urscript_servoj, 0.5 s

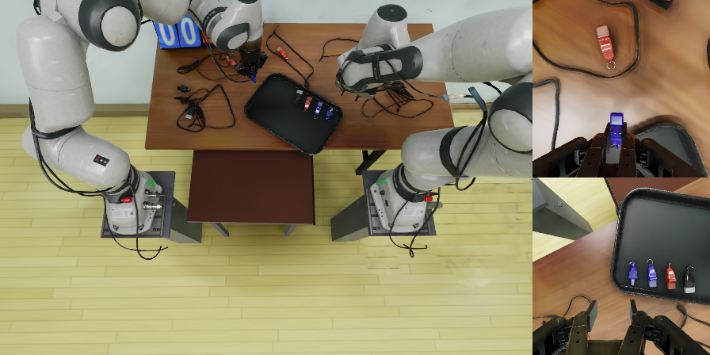R joints 0 -19 32 -164 18 146 -140, 313 -294 150, 1 1 -100, 42 91 1, 49. L joints -22 32 -20 -113 17 143 -84, 455 55 65, 0 -1 -100, 51 -86 0, 17. Camera -275 14 1048, 30 -1 -95, -1 -100 1
servoj([-0.0024, -0.3393, 0.5629, -2.8557, 0.3203, 2.5483, -2.4466]) # right
rq_move(116) # right
servoj([-0.3926, 0.5653, -0.3404, -1.9795, 0.2931, 2.4994, -1.4599]) # left
rq_move(206) # left

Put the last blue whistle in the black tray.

rq_move(117) # right
servoj([-0.4323, 0.6666, -0.4081, -1.8318, 0.3700, 2.4173, -1.2090]) # left
rq_move(255) # left
